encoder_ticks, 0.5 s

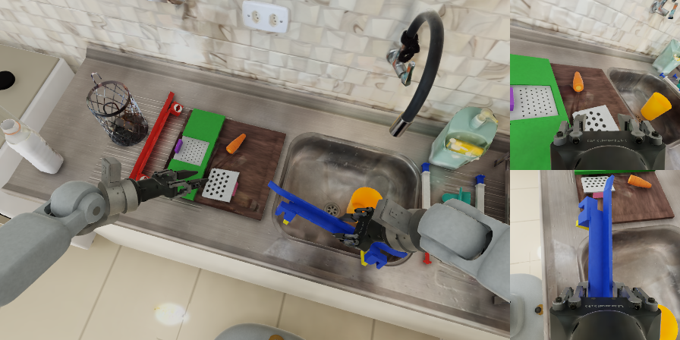R joints 70 62 -116 114 94 -19 -20, 425 -31 241, 16 46 -88, 98 -18 8, 38. L joints 25 11 39 -106 -101 14 28, 469 334 221, 63 -60 -50, -40 -80 44, 51. Camera 173 102 1025, 40 11 -91, 27 -96 0
2848,2752,725,3341,3121,1828,1818,38,2337,2178,2496,845,900,2208,2366,51

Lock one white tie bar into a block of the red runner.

2868,2800,755,3463,3145,1806,2026,0,2384,2201,2446,910,872,2246,2366,52
